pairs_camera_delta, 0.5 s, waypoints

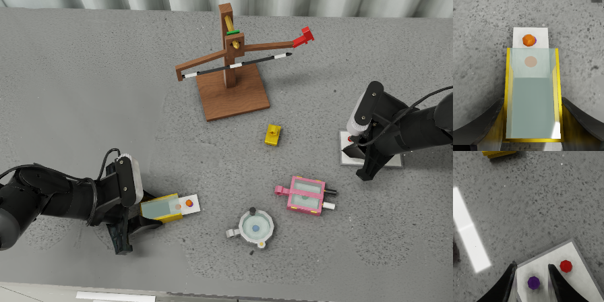R 229 -10 749, -42 17 89, 51 -77 38, 22. L -135 106 738, 63 23 74, 24 85 -47, 40. Camera 715, -4 -47 -88

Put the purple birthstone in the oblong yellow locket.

R: position x=+3 y=+15 z=+30 rotation rx=+0.1 ry=-0.1 rz=-0.2 grip=+1 | L: position x=+0 y=+0 z=+0 grip=-40
